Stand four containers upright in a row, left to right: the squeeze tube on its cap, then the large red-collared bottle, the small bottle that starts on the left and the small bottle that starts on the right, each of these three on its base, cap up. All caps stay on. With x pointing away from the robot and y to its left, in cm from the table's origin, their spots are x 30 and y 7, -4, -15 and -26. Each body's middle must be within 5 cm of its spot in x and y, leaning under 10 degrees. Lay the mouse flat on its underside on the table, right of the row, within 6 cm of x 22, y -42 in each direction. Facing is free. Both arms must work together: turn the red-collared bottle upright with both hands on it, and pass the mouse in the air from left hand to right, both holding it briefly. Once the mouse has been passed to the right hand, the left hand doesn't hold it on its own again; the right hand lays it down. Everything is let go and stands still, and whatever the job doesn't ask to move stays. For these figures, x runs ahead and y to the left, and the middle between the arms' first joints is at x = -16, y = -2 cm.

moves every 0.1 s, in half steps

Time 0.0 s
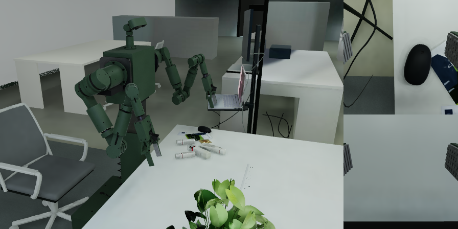C521 R481691594529595492468502405086e432677603 L575688790529595491465502406087e523672814

R506500508504500499500 L495504478500502500500
R513498515509500498500 L489508457501506502500
R519496526515500495500 L482512423500510503500
R526496533520500493500e498496486 L475516397500514503500
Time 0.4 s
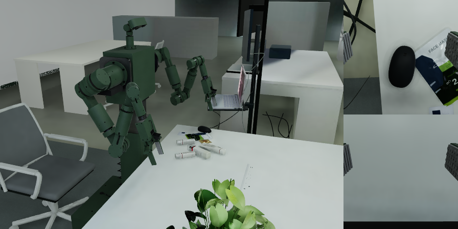C521 R485690599532595501468511406086e434677605 L572691777527596490460502409087e522673808

R532494541526500494500e496498483 L472518387503516503477
R535494544529500494500 L471520380501516504477
R543492553533498490500 L471520377500516503484
R544492557535498489500 L470520378501516502500
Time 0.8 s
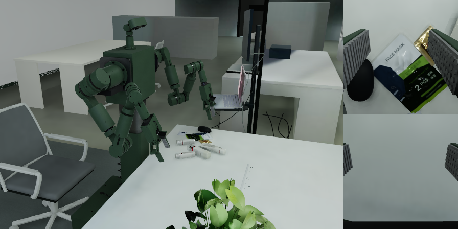C521 R494688610538590523471535411086e435678606 L566695750524596488448502414060e520672795

R544492557533500490500e494508518 L468518380501516504505
R544492560535500491500e492508518 L470518378501514504500
R542492556535498491500 L471518377500514503500
R544492557536498490500 L471518380500516503500
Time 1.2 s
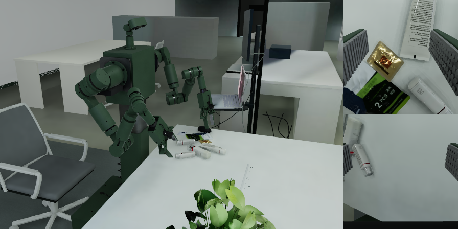C521 R504686623544577546475560424086e435679612 L559700723520597486439501421061e518667782

R541492554533500490500 L470518381503516503500
R539494551530500492500 L470518378503516503500
R529496541525498495500 L472516384500516503500
R522496531519498494500 L473514394500514503500
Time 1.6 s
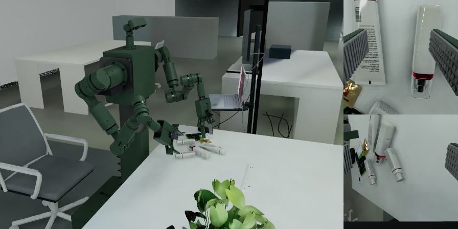C521 R512685632548562561480576439086e434681619 L553704697516598485429500429062e517660769

R517496523515500495500e485506505 L480510425501510502500
R513498518510500497500e483506496 L488506452501506502500
R505502509 L493502477e513484494
L499498496e514494504
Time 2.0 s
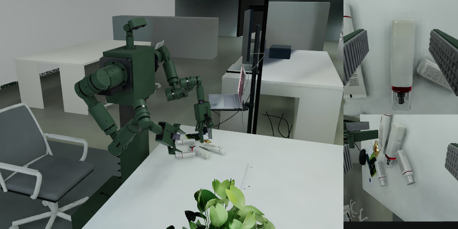C521 R514684635550557565481580443086e431682620 L550705688514598485427500432062e518654764

hold
hold
hold
L494520502
L488540505500502500500
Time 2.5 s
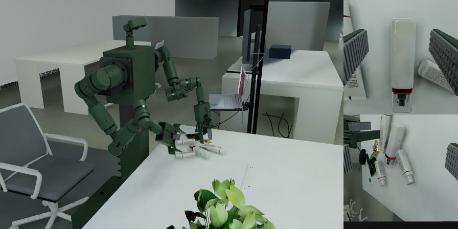C521 R514684636549557565481580443086e431682620 L550708688514598485426500432062e517656765

L482562507
L479578510500504500500
L487568509
L494556505
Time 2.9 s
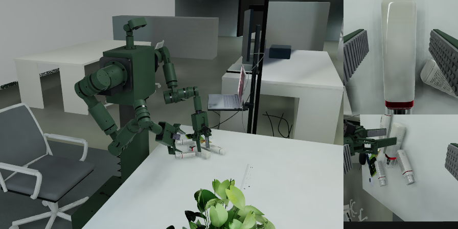C521 R514684636549557565481580443086e431682620 L547722689514598484425500434062e515662770

L497540503
L500530503
L500522500
L498514501e484510500
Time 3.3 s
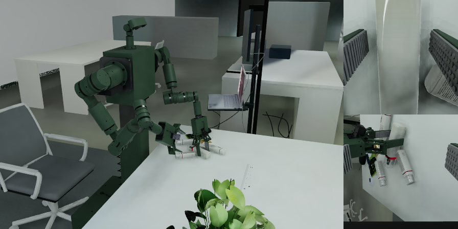C521 R514684636549557565481580443086e431682620 L547728690514598484425500434062e514664772

L498506501500500500460e483508499
L497502500500500500460
L500500500500500500460
L500500500500500500464
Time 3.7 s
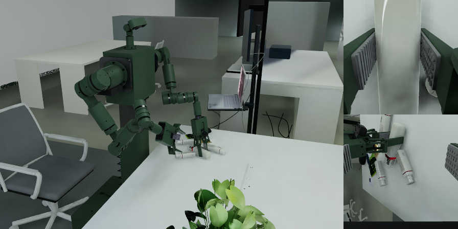C521 R514684636549557565481580443086e431682620 L547729690514598484425500434038e512665771

L500500500500500500464
L500500500500500500464
R505498506503500500500 L500478500
R510498515504500499500 L500456500
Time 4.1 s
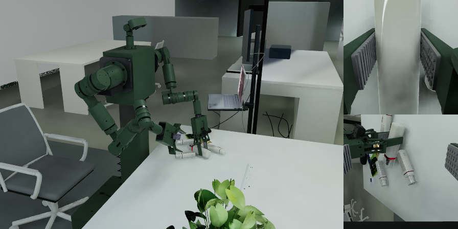C521 R515684637550556566482581444086e432682621 L547726690514598485425501434038e512665771

R518496524509500498500 L503428492485496510490
R523496530512500498500 L505406485473494518490
R531494539513500497500e495502512 L510420481460490527490
R536492545516498494500e493502514 L512438477446486535490
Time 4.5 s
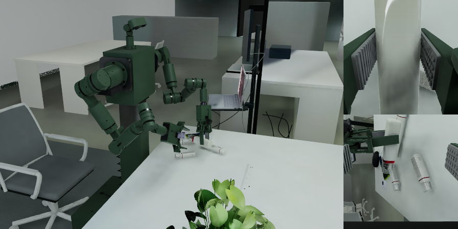C521 R521683644551548571484587452086e432682624 L548708686499592460432470433038e513666774

R537494550517498496500 L513448478445486537490
R542492556520500496500 L513454478446486538490
R544492557522500495476 L513458478446486538490
R542492556519498494476e498500520 L513460478446486538490
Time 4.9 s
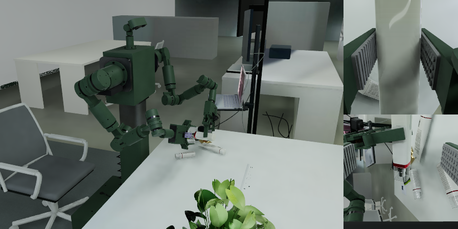C521 R531681656552535578488593466070e433681631 L551697680481563424454426451038e508672782

R539492551517498496483e496500511 L514462480444486540490
R535494547517500496500 L514462480444486540490
R528494539513500497505 L513462481447486540490
R522496531510498497500 L514460480446488538490
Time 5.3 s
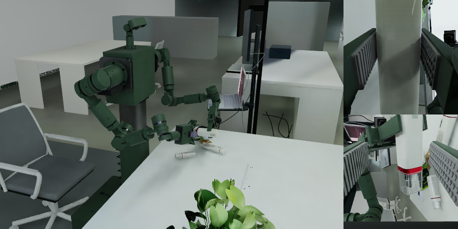C521 R538680666553524581492597477060e433681634 L553688676478518404484402486038e503675784

R517496523509500498500e495502494 L514462480449488536490
R513498515506500500500e491504487 L514464483453488535490
R504502507 L508474488465492524490
L506484492477494517490
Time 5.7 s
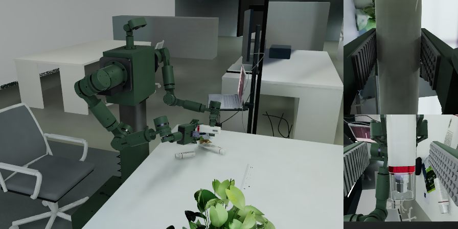C521 R540679668553521582492598480060e432681633 L556682672485483403505402517038e502674782

L505492496489498509490
Re494502492
Re494502492
hold
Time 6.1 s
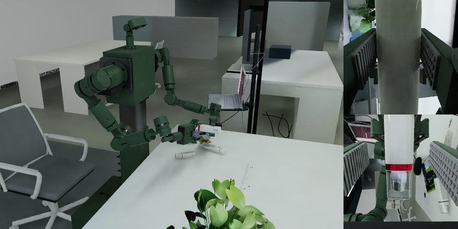C521 R540679668553521582492598480060e432681632 L556681672486480403507402519038e503673782

hold
hold
hold
R511504517
R523510533
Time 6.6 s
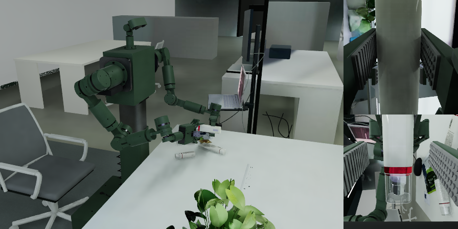C521 R542680671553521582492598481060e432681633 L556681672486480403508402519038e503673782

R524510540
R525508542e500498503
R520506533e496500493
R511510522
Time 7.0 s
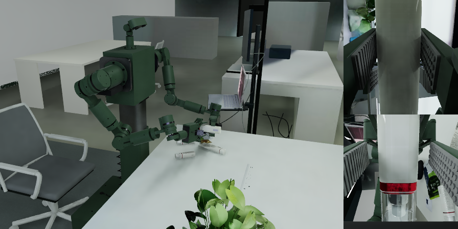C521 R547682679553521582492598480060e433681634 L556681672486480403508402519038e503673782

R509506516
R508502512
R504500507499500498460e493504482
R501500502499500498460e489506475
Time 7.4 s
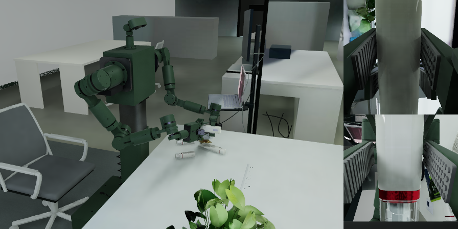C521 R548682681553520582493598480050e433681634 L556681672486480403508402519038e503673782

R499504498500500500460
R499500498500500500463
R500500500500500500463
R500500500500500500463
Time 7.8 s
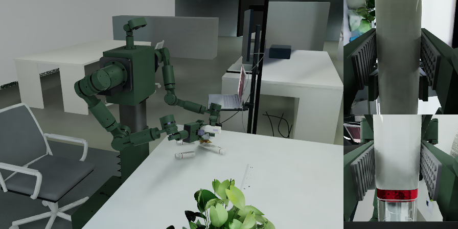C521 R548682681553521582493598480038e433681632 L556681672486480403508402519038e503673782

hold
R500500500504500505505 L500500500503500503505
R500498500506500510500 L500502500505500509500
R500496500510500521500 L499506498511500519500
R500494500516502528500 L499506498516500528500
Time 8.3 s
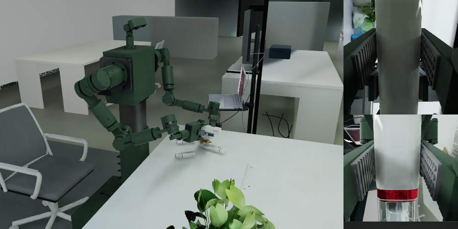C521 R548681681551521583481597487038e435680631 L556682672488485402519403513038e500674781

R502492499521502537500e518494484 L498508501521500537500
R502490499526502546500e525490484 L498510501526502546500
R504488499530504551500 L496510501530504551500
R506488498531506555500 L494510502531504555500e501504507
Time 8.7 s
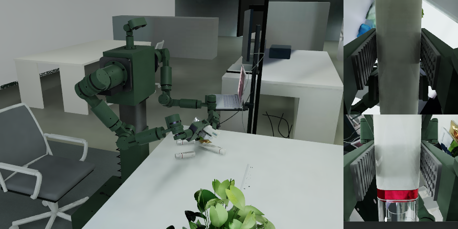C521 R549679680545521587446584508038e441678629 L555685672488502401554416492038e496675779

R506488498531506558500 L494510502531506558500e516502510
R509488498532508559500 L491510505532508559500
R510490497528508558500 L493504504528508558500
R510492497525506557500 L493504504525506557500
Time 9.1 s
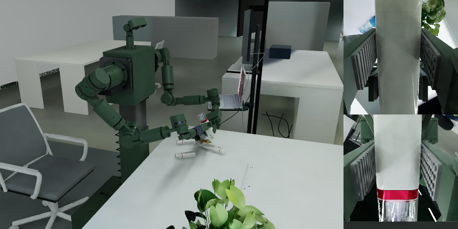C521 R550678680540520589416546528038e446675628 L553687673477517404584454472038e502673779

R510494497523506554500 L493502504524504553500
R510494497520504548500 L494500502520504548500
R509496498515502540500 L496498501515502540500e531490505
R509498498512502532500 L497498503513500531500e522494507
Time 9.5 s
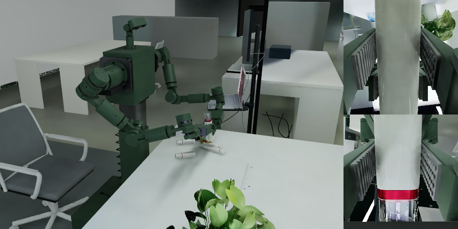C521 R552677679536521591407509535038e452672626 L551687674468521408593491465038e509670779

R504498499508502522500 L497500503508500522500
R502498499505500512500 L497498500505500512500
R502500499502500506500 L500498500504500507500
hold
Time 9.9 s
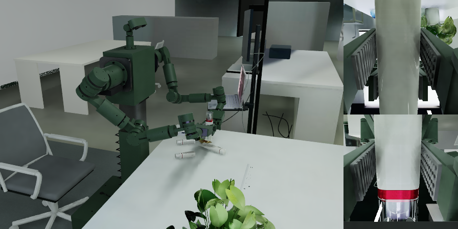C521 R553677679534521591406500535038e454671625 L551687674465521409594500465038e510669779

L500500500500500500526
L501500502500500500526
L501500502501498502520
L500500500500498500505
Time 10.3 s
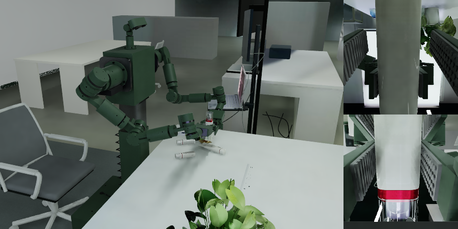C521 R553677679534521591406500535038e454671625 L551687674466521408594500465062e510669779

hold
hold
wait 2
L506496516
L512492532
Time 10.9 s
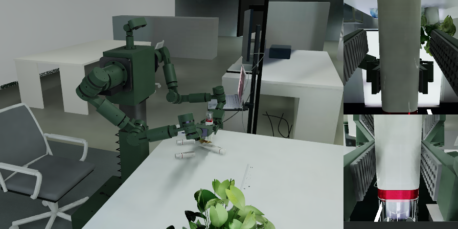C521 R553677679534521591406500535038e454671625 L551687675466521408594500465062e510669779

L514494556506504495500
L514496575511510488500
R497522500500504500500 L498508575522518473500
R494542500500508500500 L486522573531526463500
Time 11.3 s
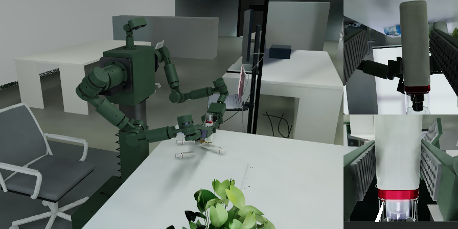C521 R552680679537521591407500537038e451673626 L551688692460538417588492454062e516669785

R490572498501512502500 L481524567532528460495
R489594496501516502500 L478524561532528460495
R489588499501516502500 L476524558532528460494
R489574499500512500500 L474524556532528460500
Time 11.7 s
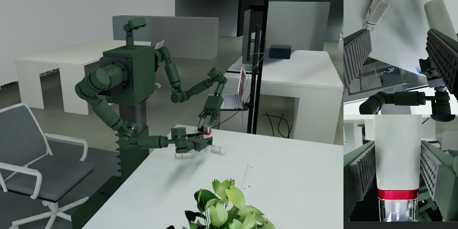C521 R551698678547521586412500548038e441678631 L546693706461569440571481432056e522667788

R492558499500508500500 L473526555533528461500
R494546500 L475526553533528461500
R497534500500502500500 L475524553532530460500
R500526500 L475524553532530460500
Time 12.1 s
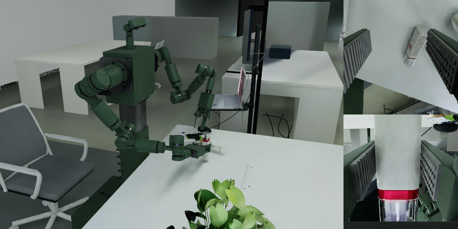C521 R550707678549521584414500550038e438679632 L540699719476592469547483413056e524667789

R500520500 L475524553533528461500
R502514499 L473524555533528461500e492506494
R500510500 L476522549528526465500e488508495
R499508498 L477520541524524469500
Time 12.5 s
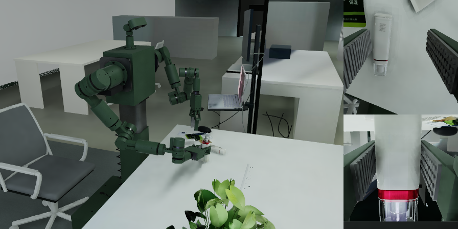C521 R550710678549520585414500550038e438679632 L535704730500600495524495403056e523668788

R499506498500500503525 L485514529517518477500
R499504498498500501525 L489508518512510487500
R500500500500500500519 L495504510505504493500e485508492
R500500500500500500505 Le486508496
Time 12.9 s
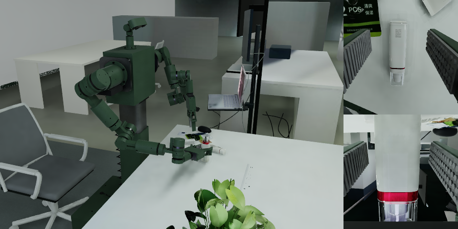C521 R550711678549521584414500550061e438679632 L534706734509600502517500402056e521669787

hold
hold
hold
hold
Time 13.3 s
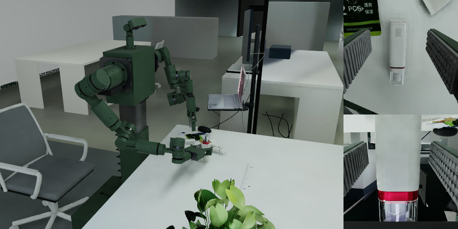C521 R550710678549521584414500550061e438679632 L533706734509600502517500402056e521669787

hold
R494496490 L494520500501502504500
R487492479 L489540499499504508500
R480486464 L486560502498504510500
R474480454 L484576503499504511500e462532530
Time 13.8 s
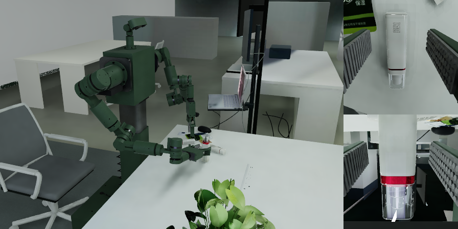C521 R546708672549521584414500550061e435681630 L531716733503600500514500401056e519672792

R454470468500496500500 L490568503501502507500e457530518
R435460485500490500500 L493554501
R431460509500486500494 L497538503
R431462530500484500494 L500528503
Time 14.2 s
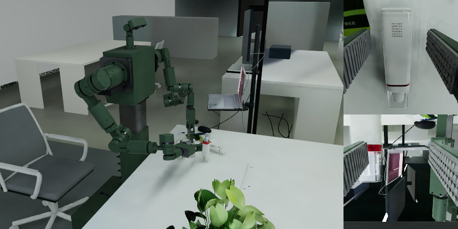C521 R532700671542521589409500542058e430682629 L530727734501600500514500401056e513676796

R442470531500488500494 L501522502e473512499
R455476525500490500500 L498516501e469512495
R469482519500492500500 L494508500500500503460
R479488513500494500500 L500500500498500501460
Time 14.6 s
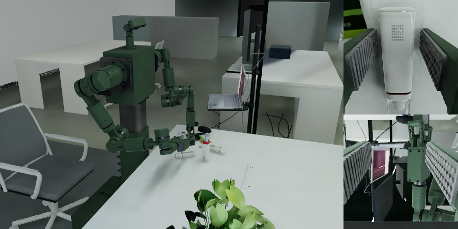C521 R523695676535521591407500536055e427683631 L530729734500600500514500401036e510678796

R488494508 L500498500500500500460
L500500500500500500474e489502493
L500500500500500500474e490504495
L498500501500500500474
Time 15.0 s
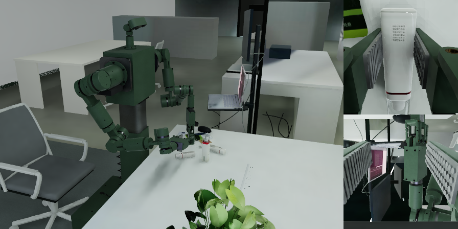C521 R522694677534521592406500535055e426683631 L530729734500600500514500401027e509678795

hold
hold
hold
L500478500
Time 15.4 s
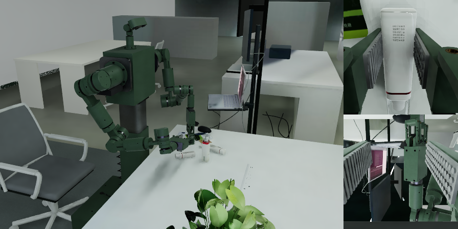C521 R522694677534521592406500535055e426683631 L530728734500600500514500401027e509678794

L500456500
L499436483491492511490
L497422466483484523490e496482449
L496444449472476535490e484488456
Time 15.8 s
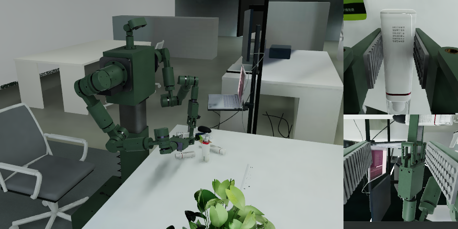C521 R522694677534521592406500535055e426683631 L529715729488599490523493403027e508675787

L492468436462470545490
L494478437462468545490
L494484437462466545490
L492490438464468547490
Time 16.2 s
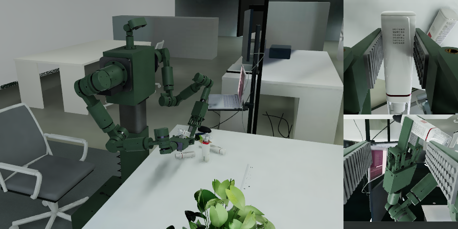C521 R522694677534521592406500535055e426683631 L528710716464584460548480415027e504675784

L493492440464468547490
L493492440464468547490
L493494440464468547490
L493494440464468547490
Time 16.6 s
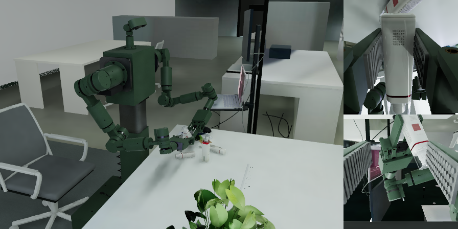C521 R522694677534521592406500535055e426683631 L526708700453547425577482439027e496676782

L493494440464468547490
L494494444464470544490
L496496449467472541490e471508506
L496498464478480529490e479508510
